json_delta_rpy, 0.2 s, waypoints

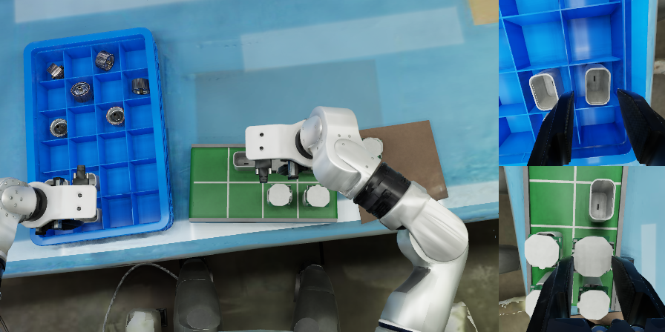R 316 -35 111, -4 33 -94, 100 5 -2, 33. L 230 302 82, 2 -24 -97, -100 -6 -1, 37. Camera 159 -10 859, 19 4 -98, 2 -100 -3

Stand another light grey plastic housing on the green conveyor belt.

{"right": {"position": {"x": 8.5, "y": 19.7, "z": 2.0}, "rotation": {"roll": 0.0, "pitch": -0.7, "yaw": -2.5}, "grip": 0.31}, "left": {"position": {"x": -2.9, "y": 1.7, "z": -1.0}, "rotation": {"roll": -0.7, "pitch": 0.6, "yaw": 0.9}}}
